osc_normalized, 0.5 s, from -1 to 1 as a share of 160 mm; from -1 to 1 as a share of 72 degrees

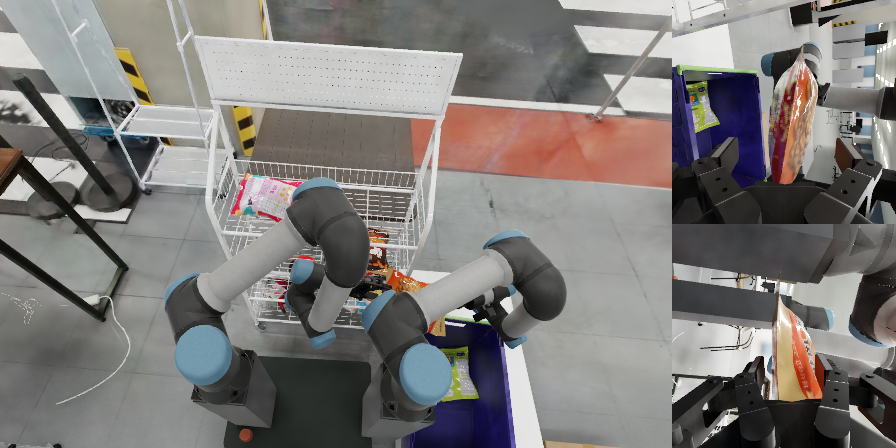R 276 -385 817, -43 90 11, -11 -18 98, 46. L 287 -186 881, 0 -93 -37, -7 -37 93, 85. Camera -196 -40 1943, 57 2 -82, 8 -100 3

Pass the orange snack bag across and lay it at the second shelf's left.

[0.000, 0.000, 0.000, 0.000, 0.000, 0.000, -0.08, 0.001, -0.076, -0.031, 0.000, -0.001, -0.001, -0.19]
